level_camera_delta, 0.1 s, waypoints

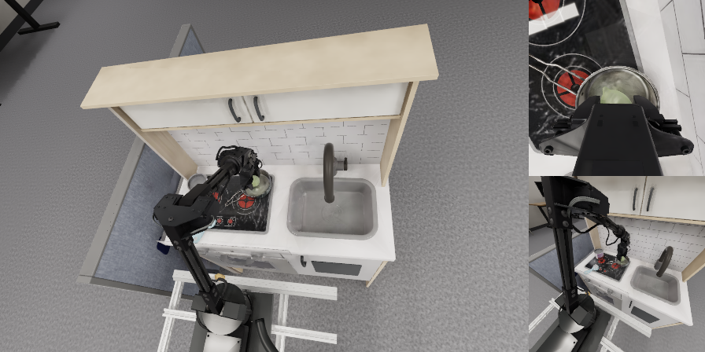R -209 700 385, -13 99 7, 43 0 91, 35. Camera 746, -21 85 48, 97 24 0

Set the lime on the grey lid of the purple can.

R440460510503526504493
